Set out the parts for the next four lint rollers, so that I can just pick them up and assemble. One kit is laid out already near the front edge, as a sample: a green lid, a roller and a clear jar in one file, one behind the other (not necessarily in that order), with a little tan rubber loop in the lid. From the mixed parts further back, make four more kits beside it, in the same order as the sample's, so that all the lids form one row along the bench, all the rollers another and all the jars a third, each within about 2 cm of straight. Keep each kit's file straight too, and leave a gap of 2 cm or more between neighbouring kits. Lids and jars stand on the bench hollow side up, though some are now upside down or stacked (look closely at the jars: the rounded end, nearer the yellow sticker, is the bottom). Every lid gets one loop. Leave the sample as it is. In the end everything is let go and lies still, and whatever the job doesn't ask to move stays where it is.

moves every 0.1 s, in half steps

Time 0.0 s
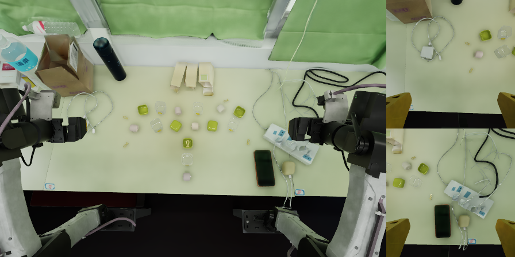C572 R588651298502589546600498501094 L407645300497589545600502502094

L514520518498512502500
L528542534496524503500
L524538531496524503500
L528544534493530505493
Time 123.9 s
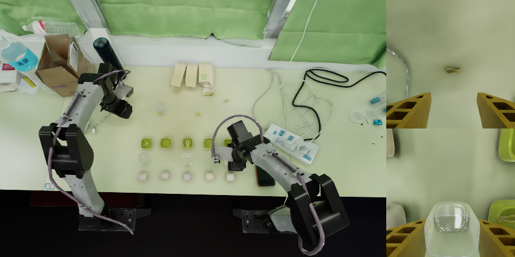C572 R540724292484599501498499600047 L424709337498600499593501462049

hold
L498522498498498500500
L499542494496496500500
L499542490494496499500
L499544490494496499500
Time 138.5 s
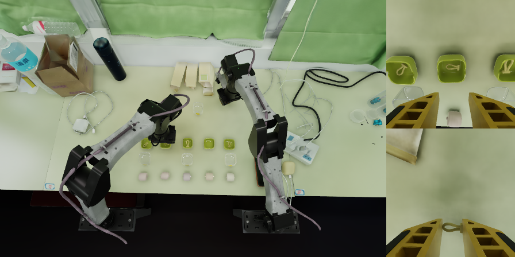C572 R541723354499600505590499543020 L472706306498600494600502500031

R494460517512500503500 L503440506507500495500
R496460518512500503500 L503444506507500495500
R496466514510500503500 L505450509509500493500
R497472510508500503500 L506454513511500493500
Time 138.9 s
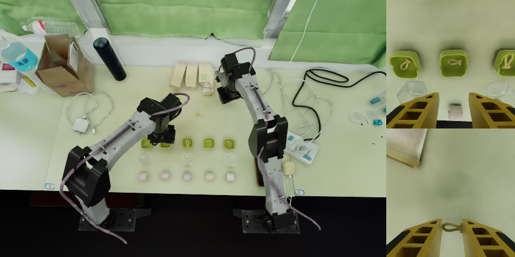C572 R541721355498600507590499543020 L472704306497600492600503500031

R497474508506500503500 L506456513511500493500
R497476506506500503500 L506456513511500491500
R498478504 L506456513511500491500
R500486500 L505462511509500493500
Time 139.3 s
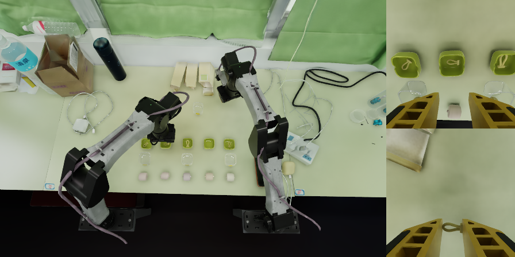C572 R541720356498600509590498543020 L472701307499600495600501501031

R500488500 L503474506505500495500
R500492498 L502490502
hold
hold
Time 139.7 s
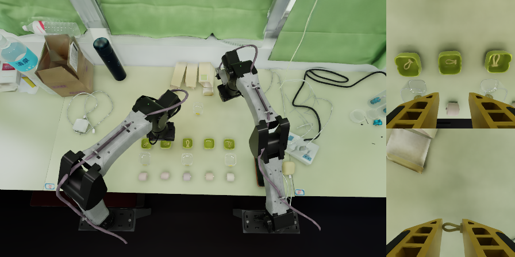C572 R541718356497599510590498543020 L473698307500600497600500500031

R500506498
R500508496
R500508496
R500508496
R500508496
R500508496
R500506498
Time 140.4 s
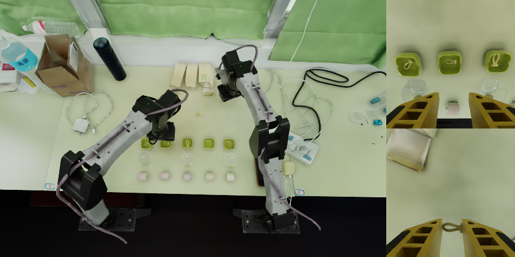C572 R541718356497599510590498543020 L473698307500600497600500500031

R500504498
R500504500
R488502470498494500500 L493504525504502500507
R477498445498488500500 L487506553506504501507
R476492447498488500500 L486508551506504503500
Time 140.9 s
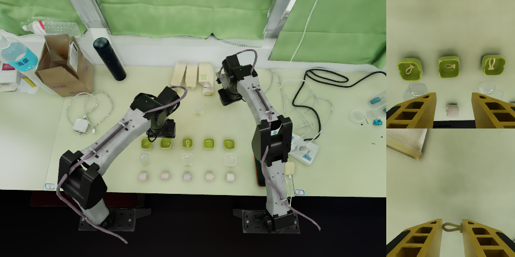C572 R542720351498600508590498544020 L472696311502600500600498499037

R463476445502484500500 L481520558503504504511
R454476436504482500500 L480528564503506504511
R451482423500480500500 L476526576507506505506
R450482419500480500500 L474526581509506505511
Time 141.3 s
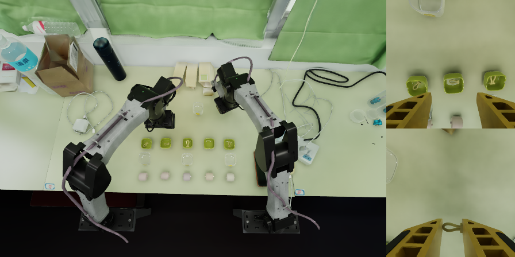C572 R537717341497600508586498551020 L470697321503600503600497497051

R451484421502480500500 L475524588511508505511
R455486422500480500500 L477526586511508505505
R455486422500480500500 L475530586509508507510
R456488420500480500500 L475534584509508507510
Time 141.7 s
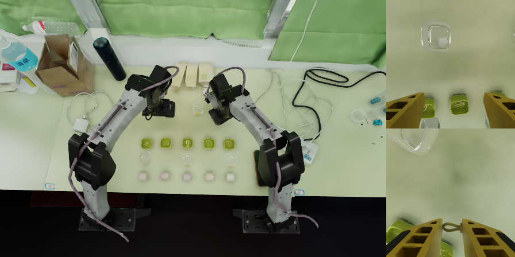C572 R531715330497600508582498558020 L468697332504600509600497494063

R457490422500480500500 L476536582509508507505
R458494420500480500500 L475544567507508507500
R458498420502480502500 L478550560507506505500
R459502422500482500500 L482554548507506505500
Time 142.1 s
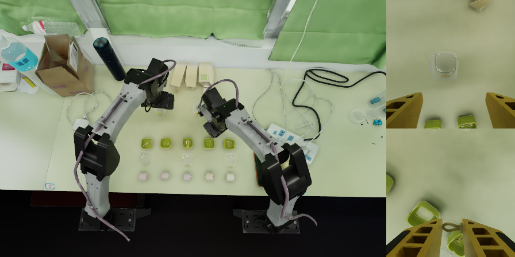C572 R526714318495600508575498566020 L466701343504599514599497490068

R470502446500488500500 L484544532503504506500
R476516463500490500500 L486546516501502506500
R482526469500494500500 L487548510499500506500
R482532466498494500500 L487552506499500506500
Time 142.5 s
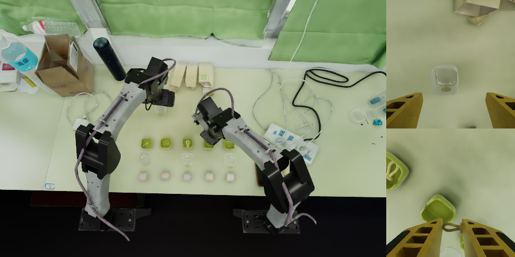C572 R522716311494599509571498571020 L466703348506598520599497488068

R482528468498494500500 L483558494495500507500
R485516476 L481556492493498509500
R488514484 L481546492493498509500
R489514491 L482538496495498507500
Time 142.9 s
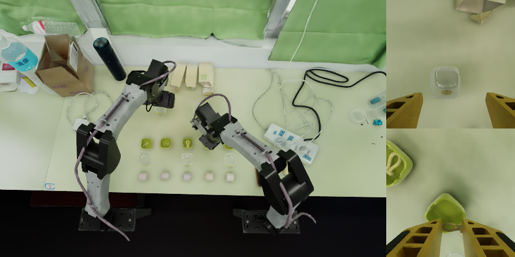C572 R521719308494599508569498572020 L466705348505598520599497487068

R491516491 L484538496495498507500
R491520491 L485538494495498507500
R491522491 L485538494495498507500
R491522491 L485534494493498505500
